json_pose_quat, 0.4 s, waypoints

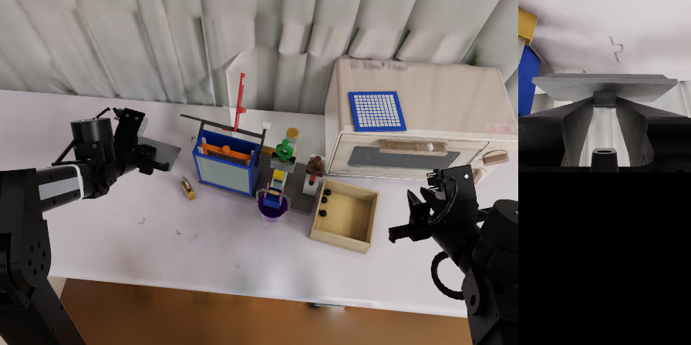R 328 -244 252, 83 24 -50, -27 96 0, 22. L 476 276 102, 69 -17 -70, 25 97 1, 24. Camera 38 2 822, 48 3 -87, 6 -100 0
{"right": {"position": [0.328, -0.244, 0.252], "rotation": [0.496, -0.117, 0.858, 0.069], "gripper": 0.022}, "left": {"position": [0.476, 0.276, 0.102], "rotation": [0.383, 0.117, 0.915, -0.042], "gripper": 0.024}}

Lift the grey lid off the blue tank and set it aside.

{"left": {"position": [0.485, 0.278, 0.035], "rotation": [0.381, 0.106, 0.917, -0.047], "gripper": 0.000}}
